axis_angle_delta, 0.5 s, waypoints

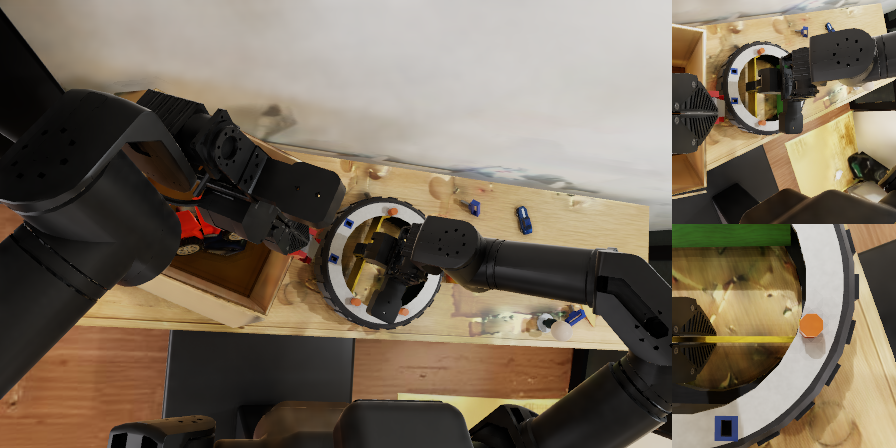R 313 -112 46, -1 -1 -100, 33 94 -1, 5. L 314 113 419, -20 -54 -82, -94 34 0, 0. Camera 277 230 1019, 9 -27 -96, 8 -96 28

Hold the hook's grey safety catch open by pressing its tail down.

right position: 0.0 0.0 4.2; rotation: 0.72 -0.69 -0.03 0.2; gripper: 0.0
left position: 0.0 0.0 0.0
